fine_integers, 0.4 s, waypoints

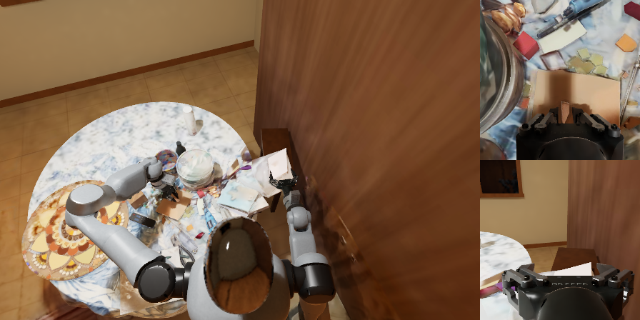R 548 -226 166, 96 12 -24, 12 -99 0, 102. L 458 317 21, -7 -21 -98, -95 31 0, 23. Camera -99 4 1314, 52 -2 -85, -3 -100 1
54820,-22608,16580,-24117,-1536,-18874,10180,45766,31679,2056,17333,-23901,1886,2310

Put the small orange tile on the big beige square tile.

54820,-22608,16580,-24117,-1536,-18874,10180,45882,31772,2094,17339,-24007,1889,2728
